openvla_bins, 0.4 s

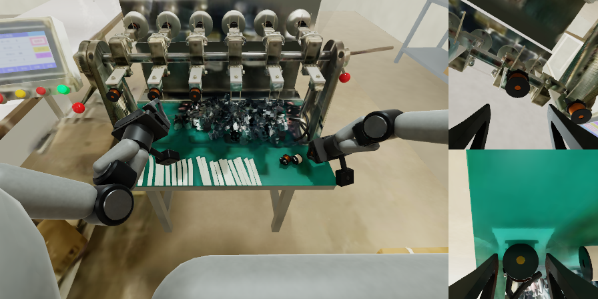R 289 15 699, -13 25 96, -96 21 -19, 43. L -178 -97 522, -3 -72 69, -87 36 35, 54. Base. Camera 534, -1 -70 -71

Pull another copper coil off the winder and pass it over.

128 128 128 128 128 128 126 127 121 140 128 128 128 154 128 128 128
